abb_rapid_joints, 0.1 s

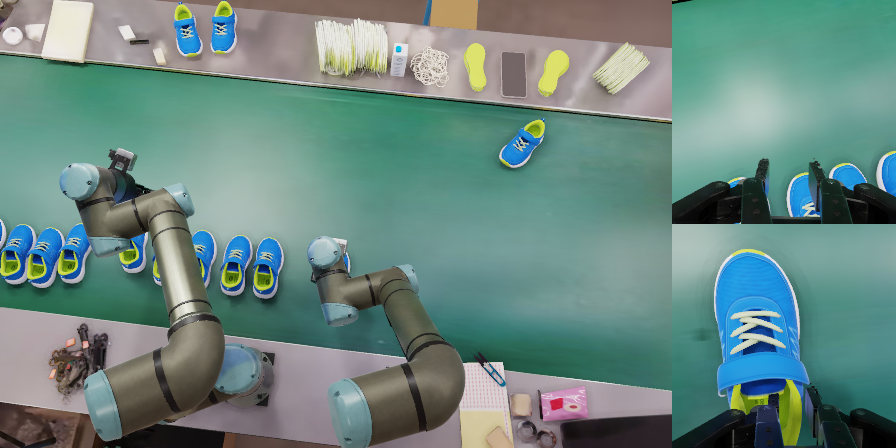R joints 111 -93 142 -135 -97 -154, 258 -5 26, -2 -14 -99, -8 -99 14, 24. L joints 118 -95 115 -125 -103 -138, 399 509 229, 33 -9 -94, -26 -97 0, 35. Camera -132 -39 1714, 32 4 -95, 12 -99 0
T_ROB_R: MoveAbsJ [110.9,-93.0,141.7,-135.2,-96.7,-153.5], vmax, fine, tool0;
T_ROB_R: g_MoveTo 24.3;
T_ROB_L: MoveAbsJ [118.1,-95.5,115.2,-125.0,-103.2,-138.2], vmax, fine, tool0;
T_ROB_L: g_MoveTo 35.4;

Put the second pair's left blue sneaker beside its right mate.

T_ROB_R: MoveAbsJ [111.2,-93.7,141.1,-133.9,-96.7,-153.3], vmax, fine, tool0;
T_ROB_L: g_MoveTo 35.5;
